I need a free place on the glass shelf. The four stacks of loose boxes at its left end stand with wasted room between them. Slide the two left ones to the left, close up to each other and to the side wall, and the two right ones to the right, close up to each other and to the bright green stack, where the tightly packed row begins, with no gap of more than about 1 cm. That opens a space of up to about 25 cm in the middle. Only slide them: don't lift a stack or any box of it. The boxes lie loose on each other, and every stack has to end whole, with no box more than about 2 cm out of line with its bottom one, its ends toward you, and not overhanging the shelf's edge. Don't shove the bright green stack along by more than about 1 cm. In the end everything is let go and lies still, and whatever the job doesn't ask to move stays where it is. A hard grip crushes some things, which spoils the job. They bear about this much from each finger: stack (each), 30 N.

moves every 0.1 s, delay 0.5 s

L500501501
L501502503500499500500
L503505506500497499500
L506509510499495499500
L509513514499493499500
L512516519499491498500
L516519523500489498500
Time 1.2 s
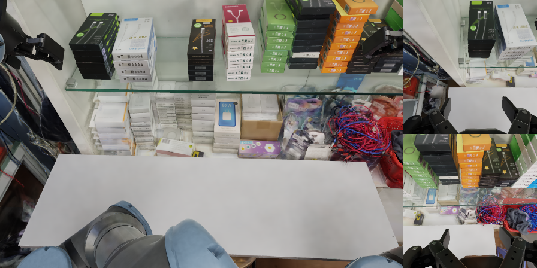C550 R592587370502587549600500497088 L412589373499588548600502497087

L521522527501487498500
L527524530502485497500
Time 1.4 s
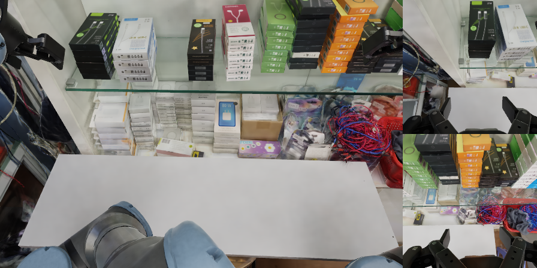C550 R592587370502587549600500497088 L412589374499588548600502498087

L533526532503484497500
L540526533505483496500
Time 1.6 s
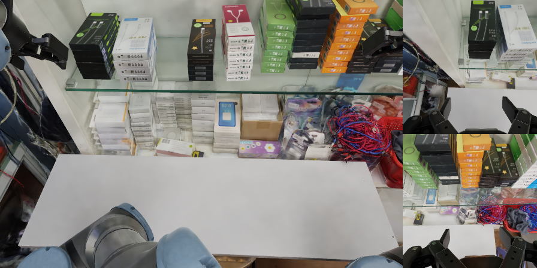C550 R592587370502587549600500497088 L413591375498588548600502501087

L546527533507482495500
L553526532508481494500
